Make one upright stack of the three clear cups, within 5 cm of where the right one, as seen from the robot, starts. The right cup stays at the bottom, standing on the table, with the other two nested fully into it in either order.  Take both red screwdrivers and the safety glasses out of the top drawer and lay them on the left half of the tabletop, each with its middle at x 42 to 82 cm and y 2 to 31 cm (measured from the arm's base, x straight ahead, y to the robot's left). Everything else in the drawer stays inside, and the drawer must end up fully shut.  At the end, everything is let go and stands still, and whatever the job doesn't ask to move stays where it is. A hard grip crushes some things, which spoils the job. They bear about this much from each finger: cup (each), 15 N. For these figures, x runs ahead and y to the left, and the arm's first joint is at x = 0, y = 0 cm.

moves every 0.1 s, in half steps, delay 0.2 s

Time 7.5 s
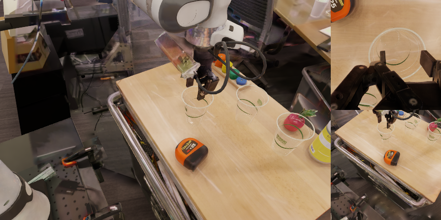C548 R523620371498600501454499589054e431503315

R512496510
R512496510
R512496509
R506498506
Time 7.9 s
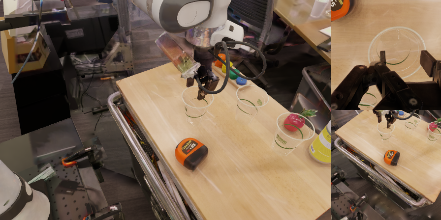C548 R524620372499600500454499589054e432503315

R505500502
hold
hold
hold
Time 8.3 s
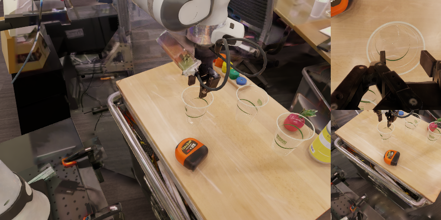C548 R525620373500600500454500589054e432503315

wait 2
R500516494
R503534490
R502548489
R502556487
R499556485
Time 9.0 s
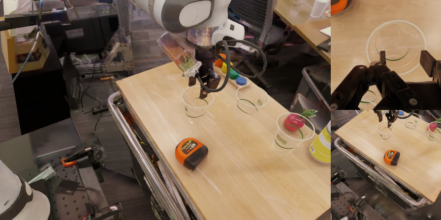C548 R525623373501600500454500589054e433504316

R497554486
R493548486499500503500
R489544483498500505500
R485542482498500505500
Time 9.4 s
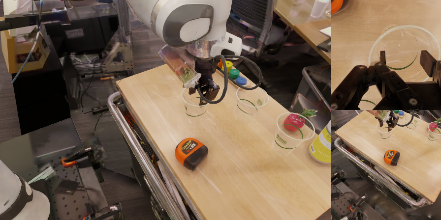C548 R526630373501600499454501589054e436506318

R482550479496500508500
R481548481496500508500
R481546481496500508500
R486522486498498505500
